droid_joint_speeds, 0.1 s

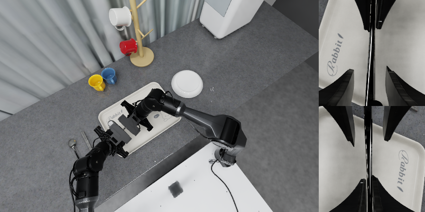R joints 34 107 -104 24 64 -82, 367 11 112, 16 54 -83, 91 24 33, 5. L joints -25 91 -76 -24 47 68, 352 81 106, 41 -41 -82, -91 -24 -34, 39. Camera 155 -4 760, 29 -20 -93, -56 -83 0

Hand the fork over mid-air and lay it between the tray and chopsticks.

[0.00, 0.00, 0.00, 0.00, 0.00, 0.00, 1.00, 0.00, 0.00, 0.00, 0.00, 0.00, 0.00, 1.00]
